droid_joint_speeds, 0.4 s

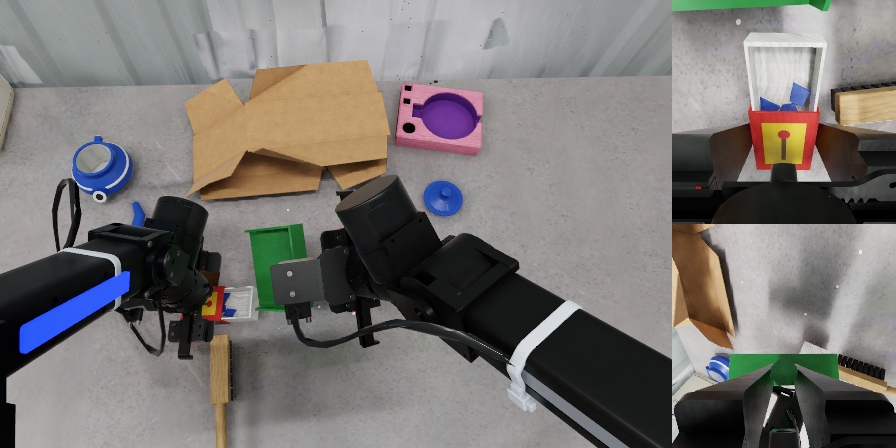R joints 31 89 55 -23 -9 -64, 316 -39 184, 36 42 -84, -91 -2 -40, 17. L joints -17 116 63 -33 4 -99, 322 138 34, 0 -9 -100, -99 14 -1, 52. Camera 139 -20 740, 38 -6 -92, -12 -99 1

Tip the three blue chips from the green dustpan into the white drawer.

[-0.73, -0.50, -1.04, 0.80, -0.30, 0.43, 1.00, 0.00, 0.00, 0.00, 0.00, 0.00, 0.00, 0.51]
